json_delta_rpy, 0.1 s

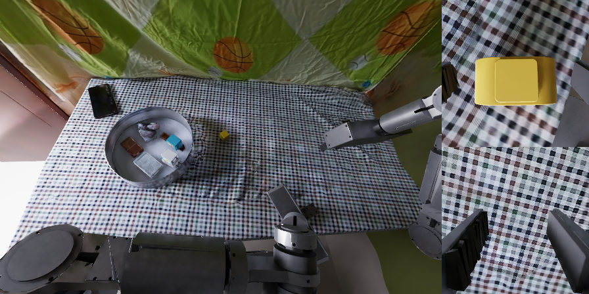R 511 -358 98, 21 2 -98, 11 -99 0, 44. L 318 -217 38, 19 -46 -87, -93 -37 0, 87. Camera 265 51 580, 46 -9 -88, -6 -100 7

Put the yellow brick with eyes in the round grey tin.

{"right": {"grip": 0.44}, "left": {"position": {"x": 0.3, "y": 0.3, "z": -4.1}, "grip": 0.89}}
